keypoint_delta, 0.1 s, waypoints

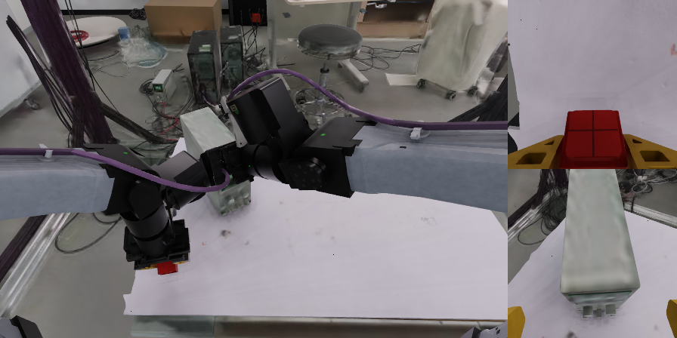R -30 353 394, -40 57 71, 87 0 49, 92. L -161 497 266, -4 99 9, 98 2 21, 33. Camera 552, 0 70 71, 100 0 0

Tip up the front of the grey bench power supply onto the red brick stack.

R500500500496500498504499503 L517508474444474578508475588
